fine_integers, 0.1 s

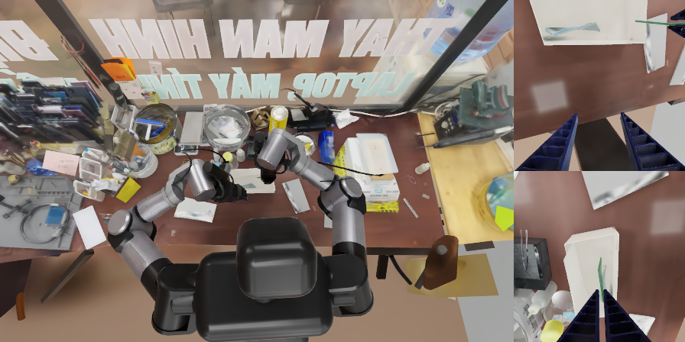R 395 -43 164, 1 0 -100, -100 5 -1, 7. L 301 63 172, 0 -39 -92, 0 -92 39, 52. Camera 58 11 1262, 31 -2 -95, -6 -100 0
39491,-4272,16365,-21596,22725,-28,745,30097,6258,17186,27419,-26,-43,5222

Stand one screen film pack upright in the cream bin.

39531,-4255,15601,-21591,22723,-33,0,30107,6268,17205,27418,-31,-39,5290
